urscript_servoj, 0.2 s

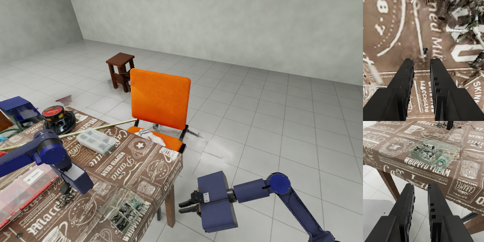R joints -38 76 64 -97 75 75 -62, 522 -13 107, -2 88 -47, 100 2 -1, 11. L joints -5 61 -21 -80 -65 90 165, 630 376 19, 0 0 -100, 51 86 0, 13. Base. Camera 290 -2 657, 76 -1 -65, 0 -100 1
servoj([-0.6612, 1.3333, 1.1145, -1.6853, 1.3069, 1.3148, -1.0765]) # right
rq_move(222) # right
servoj([-0.0929, 1.0567, -0.3601, -1.3995, -1.1293, 1.5795, 2.8772]) # left
rq_move(216) # left
set_base([0.000, 0.000, 0.0000])

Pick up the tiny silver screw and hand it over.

rq_move(225) # right
servoj([-0.1268, 1.0311, -0.2813, -1.4064, -1.1723, 1.5294, 2.8612]) # left
rq_move(217) # left
set_base([0.000, 0.000, -0.0003])
